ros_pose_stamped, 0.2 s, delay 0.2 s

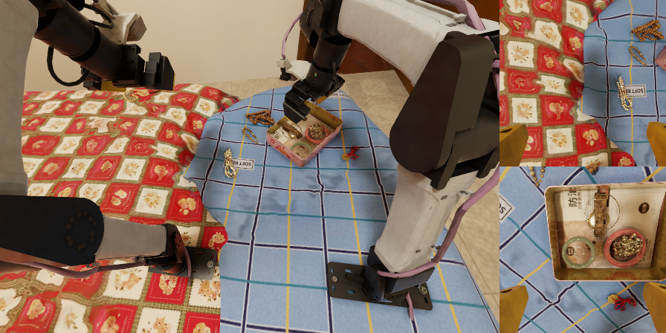R 372 -71 169, 8 13 -99, 78 -63 -2, 93. L 274 271 306, 46 -2 -89, 1 -100 3, 94. Camera -57 -5 562, 52 13 -84, 12 -99 -8
right_pose: {position: {x: 0.3716, y: -0.0707, z: 0.1692}, orientation: {x: -0.899, y: -0.431, z: -0.064, w: 0.041}}
right_gripper: {position: 0.0933}
left_pose: {position: {x: 0.2738, y: 0.2714, z: 0.3064}, orientation: {x: 0.971, y: 0.008, z: 0.237, w: 0.011}}
left_gripper: {position: 0.0944}

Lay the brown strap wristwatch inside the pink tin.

right_pose: {position: {x: 0.3674, y: -0.0730, z: 0.1754}, orientation: {x: -0.899, y: -0.431, z: -0.068, w: 0.037}}
right_gripper: {position: 0.0944}
left_pose: {position: {x: 0.2738, y: 0.2714, z: 0.3065}, orientation: {x: 0.971, y: 0.008, z: 0.237, w: 0.011}}
